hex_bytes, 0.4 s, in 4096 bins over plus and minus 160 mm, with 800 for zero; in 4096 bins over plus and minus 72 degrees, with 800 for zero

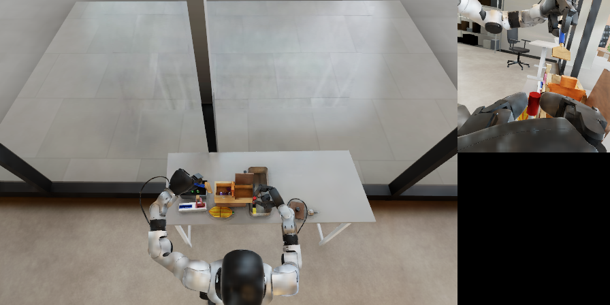R 101 1058 429, -99 3 -14, -14 -17 98, 12, tips -18 90 121, -16 110 114, -53 60 56. L -142 971 463, 44 80 41, 68 -59 43, 12, tips 1 73 125, 0 91 128, 42 40 58. Camera 1204, -1 85 53, 100 1 0

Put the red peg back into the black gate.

78B7EE800800800800FFF800800800800800800800800800800800800800800800FFF800800800800800800800800800
